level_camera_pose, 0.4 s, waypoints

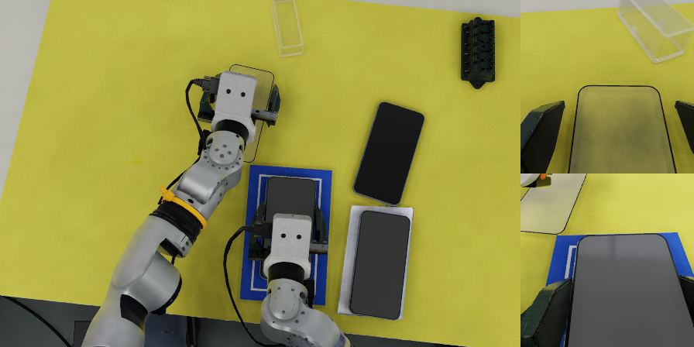R 43 947 135, 7 49 87, 100 -1 -8, 73. L -20 950 329, 19 49 85, 98 0 -22, 79. Camera 976, 0 98 20, 100 0 0
R511737284507549587600499492073 L495737332519549585598500478079

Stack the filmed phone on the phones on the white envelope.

R515732282508548587600500491060 L495737332519549585598500478080
